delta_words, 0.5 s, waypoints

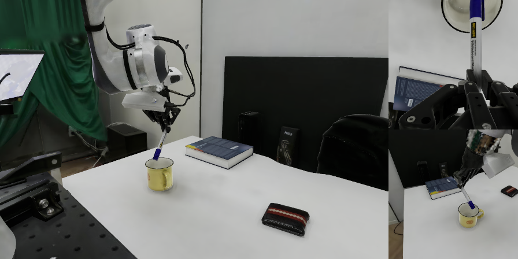R -98 244 834, 13 92 37, -93 -2 37, 15. Camera 441, 0 28 96, 100 0 0

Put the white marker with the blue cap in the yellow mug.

R left 4 up 3 away 14 tipaway 1 ccw 1 tipright 2 close 15
